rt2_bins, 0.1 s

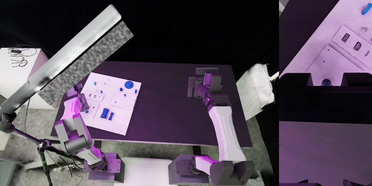R 343 -243 239, 75 2 -66, 2 -100 0, 73. L 311 391 48, 40 17 -90, 41 -91 1, 13. Camera -105 27 998, 50 3 -87, 3 -100 -2

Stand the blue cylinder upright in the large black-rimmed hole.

0 128 128 128 128 128 128 2 127 127 127 128 130 128 147
